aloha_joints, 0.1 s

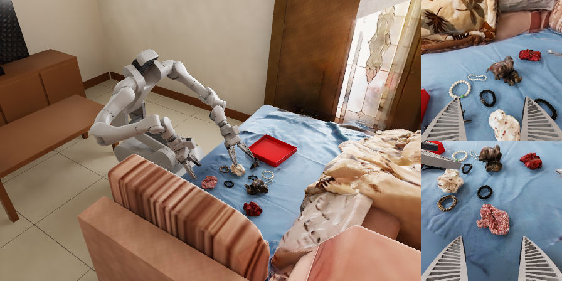R joints -22 -71 -26 -128 122 -62 -51, 495 -199 110, 48 21 -85, 39 -92 0, 104. L joints 18 34 39 -110 -73 51 42, 672 34 105, 76 -27 -60, -35 -94 -1, 115. Camera 1319 -1300 1257, -46 69 -56, 83 55 0
[0.317, 0.600, 0.688, -1.922, -1.275, 0.885, 0.732, 0.95, -0.382, -1.246, -0.458, -2.234, 2.122, -1.089, -0.890, 0.87]

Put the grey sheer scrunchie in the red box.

[0.265, 0.524, 0.731, -1.806, -1.205, 0.856, 0.677, 0.95, -0.278, -1.154, -0.543, -2.147, 2.139, -1.142, -0.956, 0.87]
